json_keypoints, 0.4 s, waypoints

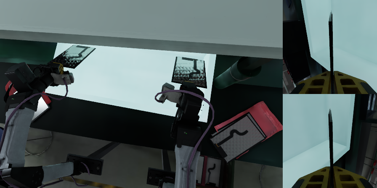R 460 -250 214, 76 -6 -65, 65 -4 76, 3. L 489 329 207, 74 -4 -67, -67 5 -74, 3. Camera 331 -149 840, 11 13 -99, 12 -99 -12
{"right": {"points": [369.2, -243.1, 292.5, 452.4, -249.5, 205.5, 467.5, -250.4, 223.2]}, "left": {"points": [399.5, 334.7, 287.0, 480.9, 330.0, 198.2, 496.4, 328.9, 215.5]}}

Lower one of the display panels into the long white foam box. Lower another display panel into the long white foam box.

{"right": {"points": [384.5, -249.0, 265.4, 468.0, -253.8, 178.8, 481.2, -254.5, 193.9]}, "left": {"points": [417.2, 333.9, 266.2, 500.4, 328.1, 179.3, 513.6, 327.4, 194.3]}}
